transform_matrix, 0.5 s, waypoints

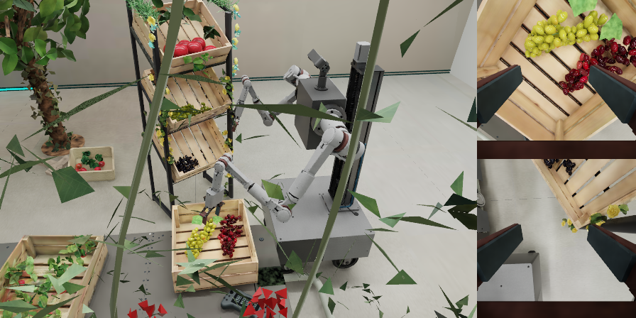R 408 -417 261, 29 0 -96, -5 -100 -1, 78. L 585 374 223, 16 -5 -99, -72 -69 -8, 78. Camera 582 1624 1419, -8 -82 -56, -99 10 0
right matrix: 0.956 -0.048 0.289 0.408 -0.049 -0.999 -0.004 -0.417 0.289 -0.010 -0.957 0.261; gripper: 0.078
left matrix: 0.679 -0.716 0.160 0.585 -0.719 -0.693 -0.046 0.374 0.144 -0.084 -0.986 0.223; gripper: 0.078

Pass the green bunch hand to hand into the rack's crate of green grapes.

right matrix: 0.956 -0.049 0.290 0.408 -0.050 -0.999 -0.005 -0.417 0.290 -0.009 -0.957 0.261
left matrix: 0.198 -0.962 0.187 0.634 -0.970 -0.219 -0.102 0.372 0.140 -0.161 -0.977 0.161
